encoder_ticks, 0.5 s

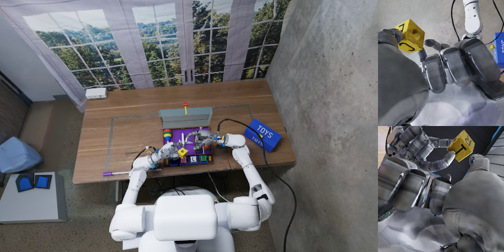R joints -45 -34 -21 -88 45 21 69, 384 -23 300, -72 69 7, -68 -73 7, 48, tips -49 -139 243, -46 -196 243, -15 -141 140, 8 -146 132, 23 -149 128. L joints 64 19 11 -98 -45 -1 -63, 344 34 290, -57 -70 43, 72 -68 -16, 33, tips -63 140 232, -63 182 232, -27 144 136, -6 144 133, 13 147 129. Camera -112 -8 1353, 51 0 -86, 0 -100 0
1536,1659,1805,1049,2562,2288,2829,48,-49,-139,243,-46,-196,243,-15,-141,140,8,-146,132,23,-149,128,2775,2261,2174,936,1533,2037,1335,33,-63,140,232,-63,182,232,-27,144,136,-6,144,133,13,147,129

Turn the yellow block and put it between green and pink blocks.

1285,1559,1882,833,2538,2197,2484,51,-49,-140,243,-46,-196,243,-15,-141,140,8,-146,132,23,-149,128,2947,2231,2131,813,1605,2020,1599,0,-63,139,232,-63,182,232,-27,144,136,-6,144,133,13,147,129
